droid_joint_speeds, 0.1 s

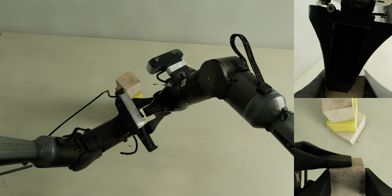R joints 35 90 -73 16 51 -13, 299 -48 220, 27 43 -86, 65 -74 -16, 39. L joints -52 99 -35 -1 -53 20, 292 -40 205, 66 -74 -11, -73 -60 -35, 39. Camera -11 -45 702, 55 6 -83, 11 -99 0

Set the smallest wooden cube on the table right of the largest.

[0.03, 0.00, -0.01, -0.05, 0.00, 0.05, 1.00, 0.00, 0.00, 0.00, 0.00, 0.00, 0.00, 1.00]
